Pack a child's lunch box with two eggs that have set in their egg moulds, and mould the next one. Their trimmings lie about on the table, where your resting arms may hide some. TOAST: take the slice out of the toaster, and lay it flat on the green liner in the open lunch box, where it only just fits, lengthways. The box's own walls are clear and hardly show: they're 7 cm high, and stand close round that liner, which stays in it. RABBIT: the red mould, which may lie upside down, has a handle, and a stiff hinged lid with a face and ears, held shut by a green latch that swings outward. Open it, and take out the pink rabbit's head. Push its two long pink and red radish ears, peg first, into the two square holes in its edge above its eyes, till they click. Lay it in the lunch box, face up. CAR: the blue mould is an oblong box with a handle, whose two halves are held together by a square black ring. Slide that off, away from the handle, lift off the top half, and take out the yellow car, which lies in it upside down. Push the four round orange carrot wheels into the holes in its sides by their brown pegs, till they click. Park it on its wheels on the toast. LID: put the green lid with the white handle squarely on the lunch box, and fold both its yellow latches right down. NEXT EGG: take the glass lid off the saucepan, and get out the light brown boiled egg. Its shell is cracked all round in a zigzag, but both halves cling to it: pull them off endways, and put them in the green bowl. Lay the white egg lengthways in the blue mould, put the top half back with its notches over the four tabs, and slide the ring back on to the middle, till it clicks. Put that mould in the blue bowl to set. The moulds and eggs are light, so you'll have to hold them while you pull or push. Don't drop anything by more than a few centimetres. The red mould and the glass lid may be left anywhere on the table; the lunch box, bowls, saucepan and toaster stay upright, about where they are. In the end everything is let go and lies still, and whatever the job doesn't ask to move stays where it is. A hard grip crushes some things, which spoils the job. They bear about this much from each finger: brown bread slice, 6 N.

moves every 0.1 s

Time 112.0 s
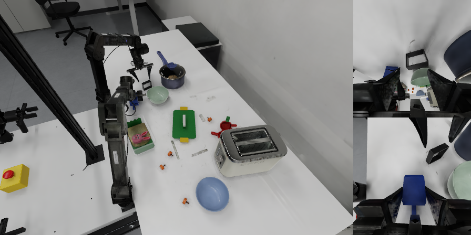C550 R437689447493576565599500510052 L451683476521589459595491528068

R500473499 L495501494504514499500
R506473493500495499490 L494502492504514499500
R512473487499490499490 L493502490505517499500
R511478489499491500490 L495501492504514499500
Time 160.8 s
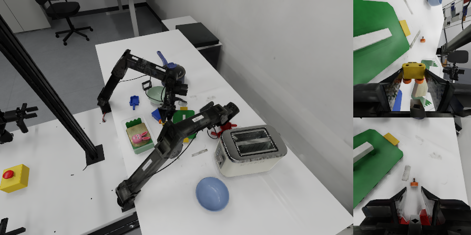C550 R549692404494577563580466550034 L489686392485566426461428443054

R500510508
R501509506
R502508504
R502508504
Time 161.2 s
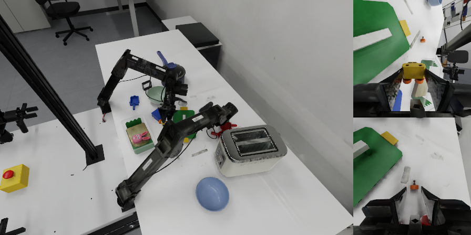C550 R549694406494577564580466549034 L489686392485566426461428443054

R502508505
R502508505
R502507505
R503503503
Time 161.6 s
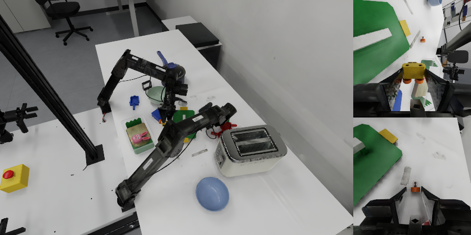C550 R548697408493577563580466550034 L489686392485566426461428443054

R503501501
R503501500
R503501500
R503501500
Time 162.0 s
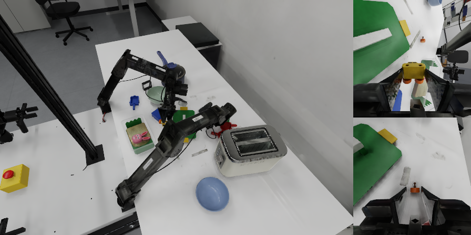C550 R549697408494577563580466549034 L489686392485566426461428443054

R503501500
hold
hold
hold
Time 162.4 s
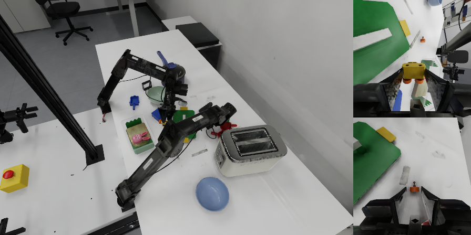C550 R549697408495578563580466549034 L489686392485566426461428443054

hold
R500500500500500500466
R500500500500500500466
R500500500500500500477
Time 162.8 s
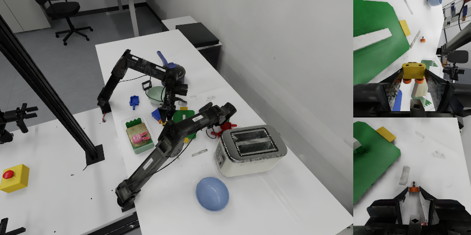C550 R549697408495578563580466549024 L489686392485566426461428443054

R500500500500500500477
R500485500500500501477
R499470500
R497474498
R488485494499494499490
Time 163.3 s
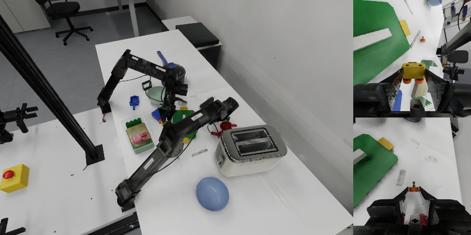C550 R550689408496577563580464549024 L489686392485566426461428443054

R479492490499489497490
R470489487500486494490
R465487487502484493490
R468489490502486493490
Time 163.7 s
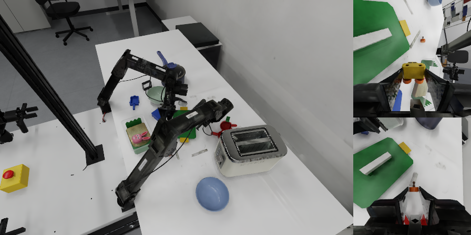C550 R541687403491579561571462560024 L489686392485566426461428443054

R468492489502487494490
R466492487502487494490
R465491486502487494490
R464490487503488494490
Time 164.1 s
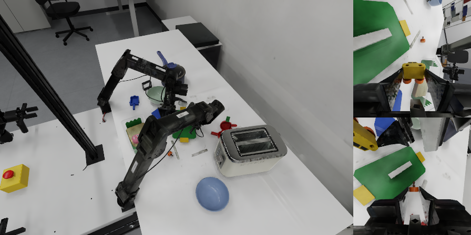C550 R527684397487580559557457570024 L489686392485566426461428443054

R463491487503488495490
R463491486502488495490
R463491486502487495490
R464492486502487494490
